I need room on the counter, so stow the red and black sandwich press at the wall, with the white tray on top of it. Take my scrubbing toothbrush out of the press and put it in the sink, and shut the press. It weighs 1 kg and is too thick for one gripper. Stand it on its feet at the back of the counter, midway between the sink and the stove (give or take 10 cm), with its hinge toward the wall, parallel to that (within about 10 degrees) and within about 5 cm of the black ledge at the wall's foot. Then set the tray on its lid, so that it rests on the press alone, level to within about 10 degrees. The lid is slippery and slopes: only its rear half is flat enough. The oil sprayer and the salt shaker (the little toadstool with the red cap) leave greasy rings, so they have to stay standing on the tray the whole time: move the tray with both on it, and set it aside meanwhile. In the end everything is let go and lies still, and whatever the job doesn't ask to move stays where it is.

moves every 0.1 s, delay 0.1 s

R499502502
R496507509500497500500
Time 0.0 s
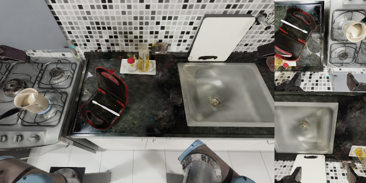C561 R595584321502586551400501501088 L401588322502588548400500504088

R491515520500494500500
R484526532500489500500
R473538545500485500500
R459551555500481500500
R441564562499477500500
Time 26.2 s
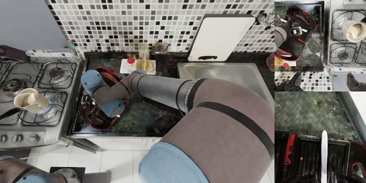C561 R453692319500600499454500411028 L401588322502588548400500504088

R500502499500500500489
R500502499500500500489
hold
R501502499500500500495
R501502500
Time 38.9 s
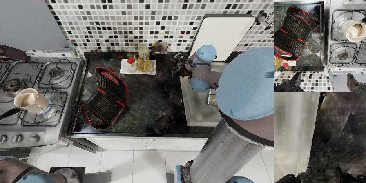C561 R557686374487594531402493481048 L401588322502588548400500504088

R405453467513479504500
R367435440518469506500
R396448449515475505500
R376437426518469507500
R407452440513476506500
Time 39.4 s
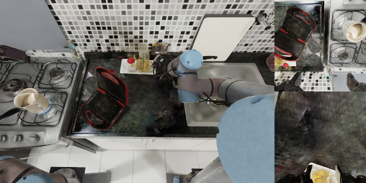C561 R524670362474588540410493456048 L401588322502588548400500504088

R399447424515473507500
R426461441511480506500
R428461434511479506500
R442468443509482505500
R458476457507487504500
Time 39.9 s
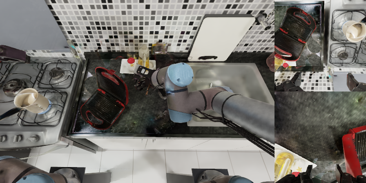C561 R498656342458580543424495435048 L401588322502588548400500504088

R473484472505491503500
R485491484503495502500
R492495492502498501500
R496497496
R498498498
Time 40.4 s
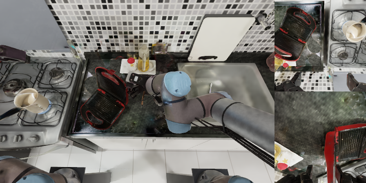C561 R489652334452577542431496428048 L401588322502588548400500504088

R499498499
hold
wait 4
R495503503
R491506505
R486508508
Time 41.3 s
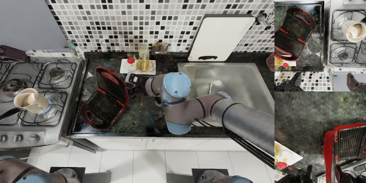C561 R489651333452576543431497428048 L401588322502588548400500504088

R483510509
R481510510
R480511510
R479511510
R479511510
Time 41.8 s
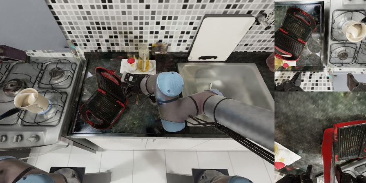C561 R484654336452577543431497428048 L401588322502588548400500504088

R479511510
R480508504502497499500
R480506498504495498500
R480504492506492498500
R481502488507491497500
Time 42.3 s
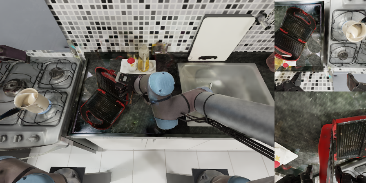C561 R478657338452576543432498427048 L401588322502588548400500504088

R481502485508490497500
R483502483508490496500
R483503481509490496500
R484503480509489496500
R486503483508491497500
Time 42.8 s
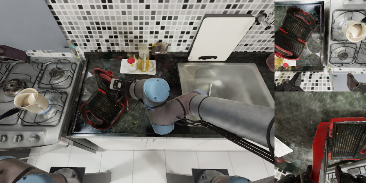C561 R473657334450574544440507421048 L401588322502588548400500504088

R487504483508491497500
R487505483508490496500
R486506482509490496500
R485506481510489496500
R488505484508491497500
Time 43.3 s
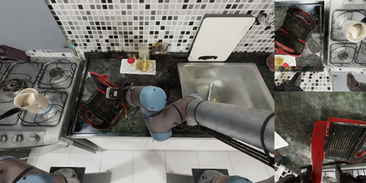C561 R469658328448572546448516416048 L401588322502588548400500504088

R489506484508491496500
R489508484508491496500
R489509483509490495500
R489510482509490495500
R489511482510489495500
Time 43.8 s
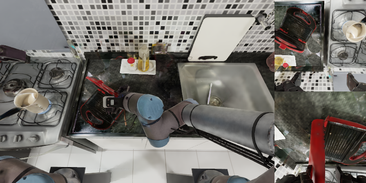C561 R465659324446570547457526413048 L401588322502588548400500504088

R489512481511489494500
R489513481512488494500
R490512483510489495500
R490512484511489494500
R491513484511489494500
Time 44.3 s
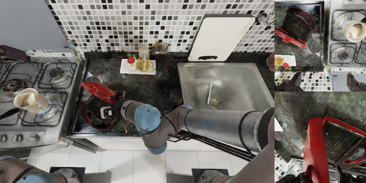C561 R462662318444567549469538413048 L401588322502588548400500504088

R491514483512488493500
R492513486510490494500
R493514486511490494500
R493515486511489494500
R492516486512488493500
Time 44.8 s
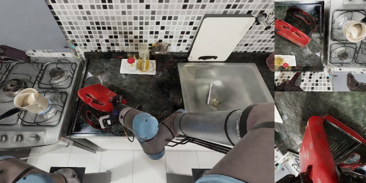C561 R459666314443565550481549415048 L401588322502588548400500504088

R492518485514487492500
R492519485515486491500
R493519486514487492500
R494519487515486491500
R494520487515486491500
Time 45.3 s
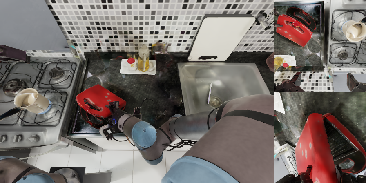C561 R457671310441563551496562421048 L401588322502588548400500504088

R495519488514487491500
R495520489515487491500
R494520489515487490500
R495519491514488491500
R495520492515487490500
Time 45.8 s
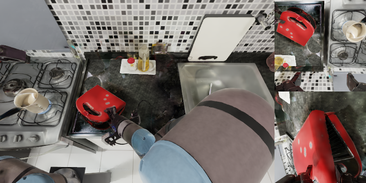C561 R455676306440560553513572432048 L401588322502588548400500504088

R495521493515487490500
R495519494514488491500
R498518493513489491500
R502516491511490492500
R507514490508493494500
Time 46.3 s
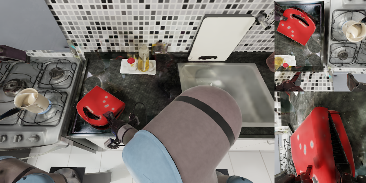C561 R454682304439558554528579446048 L401588322502588548400500504088

R512513488505495496500
R515507487503497498500
R517501487
R518495488
R515495490
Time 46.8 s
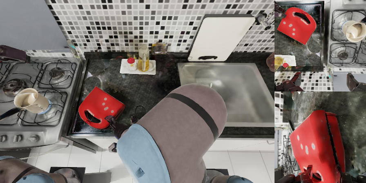C561 R457685301438557554534581452048 L401588322502588548400500504088

R526482490
R536470490
R550457490
R561448490
R568443491
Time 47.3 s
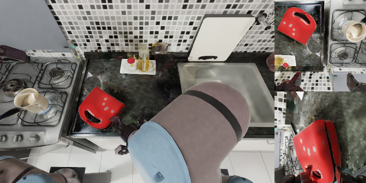C561 R466678298438557554534581452048 L401588322502588548400500504088

R554455492
R555454492
R557452492
R563447491
R550458493
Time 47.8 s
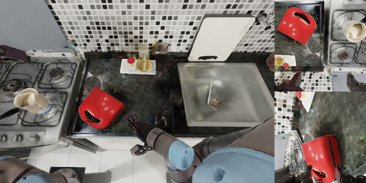C561 R484663296438558554534581452048 L401588322502588548400500504088

R535472493
R520485495
R509494497
R504497498
R502499499
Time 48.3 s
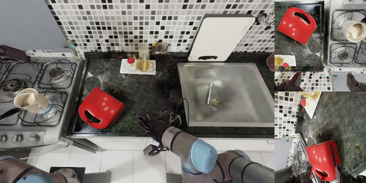C561 R495654295438557554534581452048 L401588322502588548400500504088

hold
hold
hold
hold
hold
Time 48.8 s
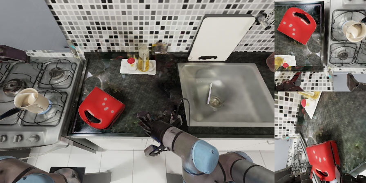C561 R495654295438557554534581452048 L401588322502588548400500504088

hold
hold
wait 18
R500501502499501500500
R500502508496503501500
R500504519492505503500
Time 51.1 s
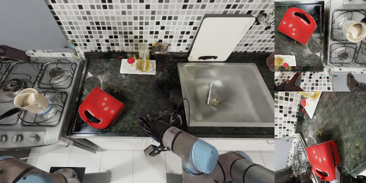C561 R495654295438557554534581452048 L401588322502588548400500504088

R500506532487509505500
R501509545482513507500
R502512558477517509500
R504515570472521511500
R506518580468525513500
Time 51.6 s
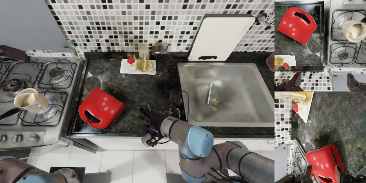C561 R495656305440562551524575438048 L401588322502588548400500504088

R509521589464529514500
R513524595460533515500
R517527600458536516500
R522530602456539516500
R526532603455542516500
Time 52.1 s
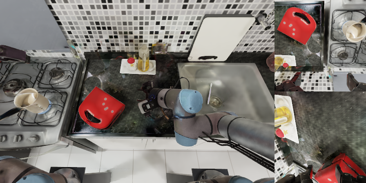C561 R498662331445572543492547412048 L401588322502588548400500504088

R530534603454544516500
R534535600453545515500
R538536597453546514500
R541537592454546513500
R543537586455546512500
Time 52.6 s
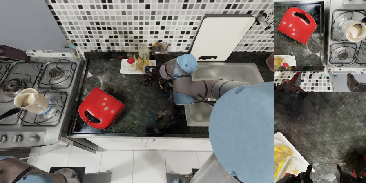C561 R507672362450581530447498415048 L401588322502588548400500504088

R544537579457545511500
R544536571459544509500
R543534564461541508500
R541531556464538507500
R538528548467535506500
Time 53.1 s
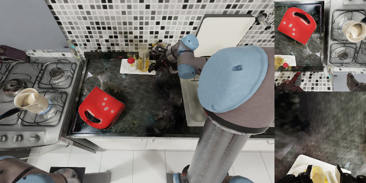C561 R519683385451586515419461457048 L401588322502588548400500504088

R535525540471531504500
R530521532475526503500
R524517525480521502500
R518513518485515502500
R512508511491510501500
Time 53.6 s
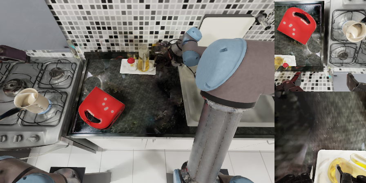C561 R529690397450587505413451496048 L401588322502588548400500504088

R507505506495505501500
R503503503497503500500
R501502502
hold
hold
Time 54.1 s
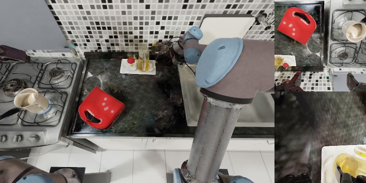C561 R531692399450587503414450504048 L401588322502588548400500504088

hold
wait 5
L502501503
L507502510499501499500
L516506522497501498500
L527510537495502496500
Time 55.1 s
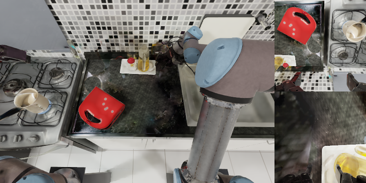C561 R531692399450587503413450505048 L402588323502588548400500504088

L538516552493503494500
L548525567491504492500
L556536580489505490500
L563548592487505489500
L568562600486505488500
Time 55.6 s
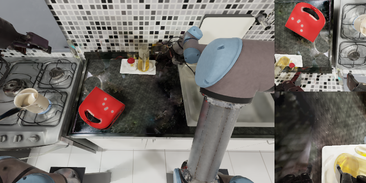C561 R531692399450587502413450505048 L413594339509591540401507507088

L553552579489504490500
L555564582488504490500
L557577585487504489500
L545564567490503491500
L549580573488503489500
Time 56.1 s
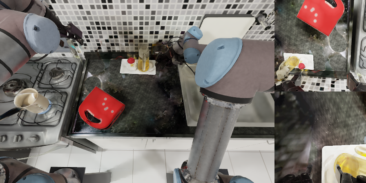C561 R531692399450587503413450505048 L431612365521594527402519510088

L550595574488503488500
L539579559490502490500
L542594561489502489500
L541606559488502489500
L532586545491501491500
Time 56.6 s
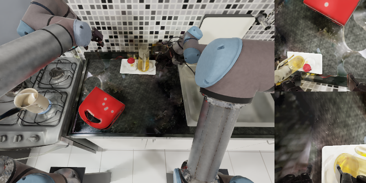C561 R531692399450587503413450505048 L445637385532593516405531510088

L533598544490501490500
L531605540490501490500
L531613536489501489500
L529614531490501489500
L524606524491501490500
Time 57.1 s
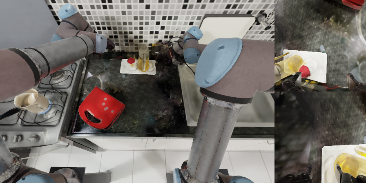C561 R531692399450587503413450505048 L455667398542591505409542507088

L519589517492501492500
L513566511494500494500
L508543507496500496500
L504525504498500498500
L502513503
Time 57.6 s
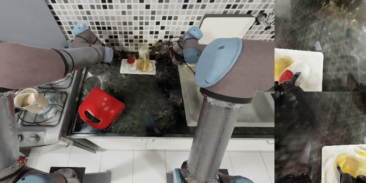C561 R531692399450587503413450505048 L460692403549587498413549504088

L500506502
L500503501
hold
hold
hold
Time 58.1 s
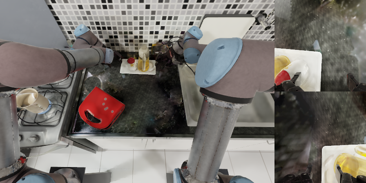C561 R531692399450587503413450505048 L461694404550587498413550504088

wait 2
R498504500500500500472 L503502500500500500460
R496507501500499500472 L506504500500500500460
R494510501500499500472 L509506500500500500460
R493512501 L511507499
R492513501500499500481 L511508499500500500460
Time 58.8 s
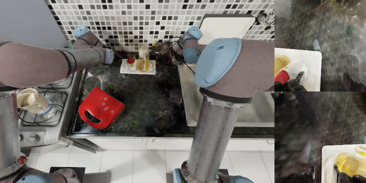C561 R531693399450587503413450505031 L461695404550587498413550504069

R493512501 L510508499500500500460
R493512500 L510508499500500500472
R493511500 L509508499500500500472
R494511500 L508507499500500500480
R494510500 L508507498500500500493
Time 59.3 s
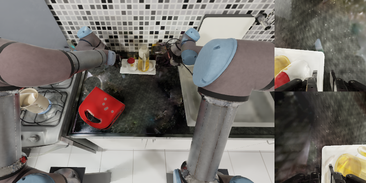C561 R529696400450587502413450504020 L464697404550587498414550504024

R494510500 L507506498
R495508500 L505505498
R496507500 L504505498
R496507500 L504505498
R496506500 L504505498
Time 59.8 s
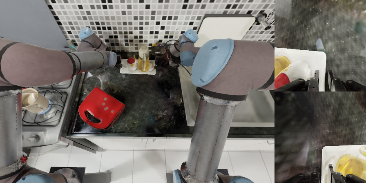C561 R528698400450587502413450504020 L466698404550586498414550504020

R496506500 L504505498
R496506499 L503505498
R496506499 L503505498
R497506499 L503505498
R497506499 L503505498
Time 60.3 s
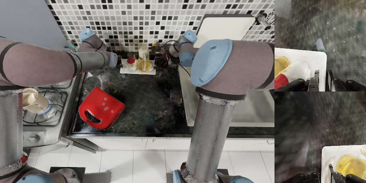C561 R527699400450587503413450504020 L466699404550586498414550504020

R497507499 L503505498
R496507499 L503505498
R496507499 L503505498
R496506499 L503505498
R496506499 L503505498
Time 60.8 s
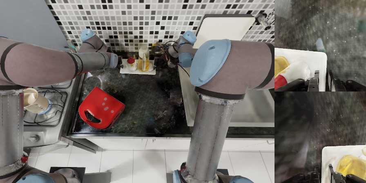C561 R526700400450587503413450504020 L467700404550586498414550504020

R497506499 L503505498
R497505499 L502504498
R498504499 L502503498
R498503499 L501502498
R498503499 L501502498
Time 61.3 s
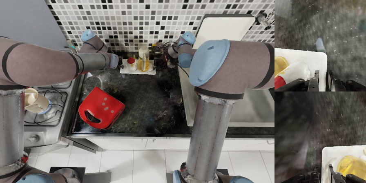C561 R526701400450587503413450504020 L468701404550586498414550504020

R499502499 L501501499
R499502499
hold
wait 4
R500499500500500500480 L500499500500500500480
R500499501500500500480 L500499500500500500480
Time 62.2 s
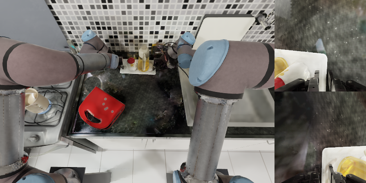C561 R525702400450587502413450504020 L468702403550587498413550504020

R500499501500500500480 L500499501500500500480
hold
R500499501500500500490 L500499501500500500491
R500499501500500500492 L500499501500500500492
R500499501500500500492 L500499500500500500492
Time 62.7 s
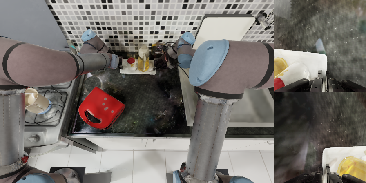C561 R525701400450587502413450504008 L468702403550587498413550504008

R500499500500500500492 L500499500500500500492
R503493495 L503493495
R505486490 L506486490
R508486485 L508486486
R510487481 L510487483
R511491479 L511491481
R511494478501501500492 L511494481500501500492
R511496478 L512496481
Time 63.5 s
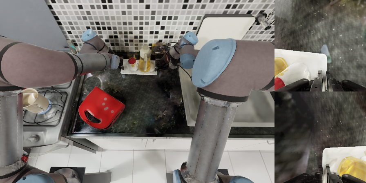C561 R528698395450587502413450504008 L470699399550587497413550504008

R511496478 L512496480500502500492
R510497480500502500492 L510497482
R510497480 L510497482
R510498480 L511498482
R511498480 L511498481501502500492
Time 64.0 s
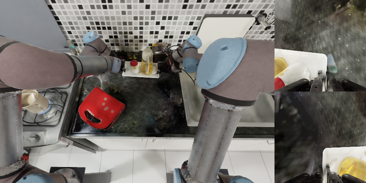C561 R531698389450587503413450506008 L473698394549587496413550505008

R511498479 L512499481
R512499478501501500492 L512499480
R512499478 L512499480
R512499478501502500492 L512499480500501499492
R510499480 L511499482
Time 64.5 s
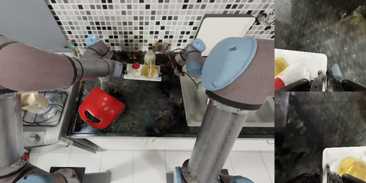C561 R534698383450587503414450507008 L477698388549587496413550507008

R510498480 L511499482500501499492
R510498480 L511498482
R511498479 L511498481500502500492
R511498479500501500492 L512498480
R511499478 L512499480
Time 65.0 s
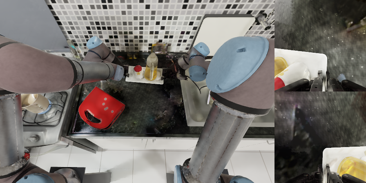C561 R537698377450587504414450508008 L480698383550587495414550507008

R511499478500502500492 L512499480
R511499478 L512499480500502500492
R510499480 L511499482
R510499480 L511499482
R511499480 L511499481
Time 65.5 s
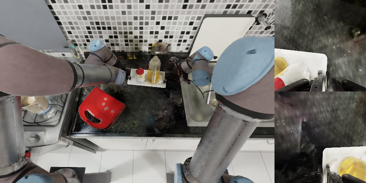C561 R540698370450587504414450509008 L483698377549587494414550509008

R511499479501501500492 L511499481
R511499479 L512499480501502500492
R511499478501502500492 L512499480
R511499478 L512499480
R511499478 L512499480
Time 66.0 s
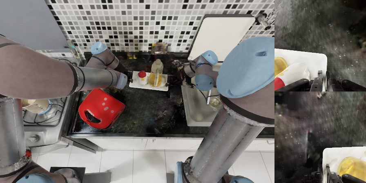C561 R543698364450587505414450510008 L486698372549587494414550510008

R510499480 L511499482
R510499480500501500492 L511499481500501500492
R510499480 L511499481
R511499479500502500492 L511499481500502500493
R511499478 L511499480
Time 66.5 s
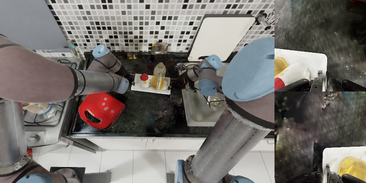C561 R546698358450586506414450511008 L489698366549587494414550511008

R511499478 L512499480
R511499478 L512499480
R511499478 L512499479500502499493
R510499480501501500492 L511499482
R510499480 L511499481
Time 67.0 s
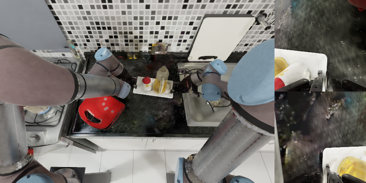C561 R550697351450586507414450512008 L493698361549587493414550512008

R510499480500502499492 L511499481
R511499479 L511499480
R511499478 L512499480500502500493
R511499478 L512499480
R511500478501501500492 L512499480
